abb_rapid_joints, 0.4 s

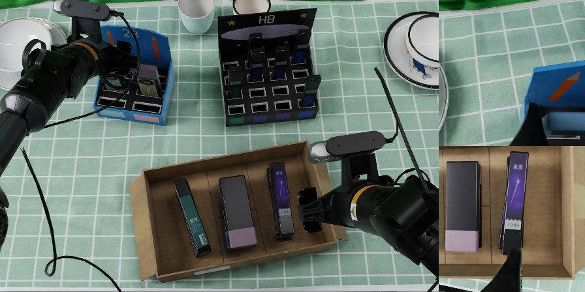R joints 40 66 -51 -8 59 30, 212 -158 168, 33 14 -93, 20 -98 -7, 81. L joints -11 106 -77 5 21 -7, 499 208 126, 66 -10 -74, -15 -99 0, 55. Camera 4 -2 851, 39 2 -92, 1 -100 -1
T_ROB_R: MoveAbsJ [39.6,66.2,-50.5,-7.6,58.8,30.3], vmax, fine, tool0;
T_ROB_R: g_MoveTo 80.9;
T_ROB_L: MoveAbsJ [-10.8,106.3,-76.6,4.9,20.8,-6.8], vmax, fine, tool0;
T_ROB_L: g_MoveTo 54.8;

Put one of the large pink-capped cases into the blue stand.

T_ROB_R: MoveAbsJ [45.0,78.1,-60.0,-5.2,59.6,36.1], vmax, fine, tool0;
T_ROB_R: g_MoveTo 81.9;
T_ROB_L: MoveAbsJ [-11.2,103.0,-77.0,4.7,24.6,-6.7], vmax, fine, tool0;
T_ROB_L: g_MoveTo 54.6;
